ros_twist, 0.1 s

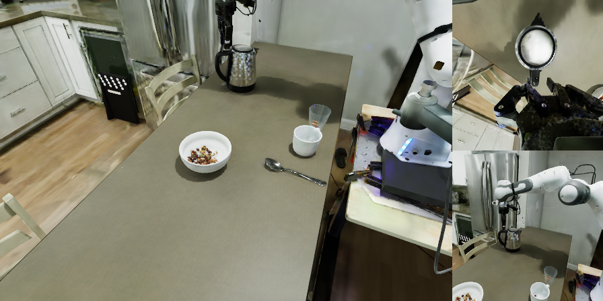R 731 -100 207, 0 -1 -100, -64 77 0, 48. Camera 264 915 620, 31 -68 -67, -91 -41 0

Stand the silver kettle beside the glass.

twist: {linear: {x: 0.001, y: 0.001, z: -0.019}, angular: {x: 0.01, y: 0.00, z: -0.04}}
gripper: {position: 0.048}
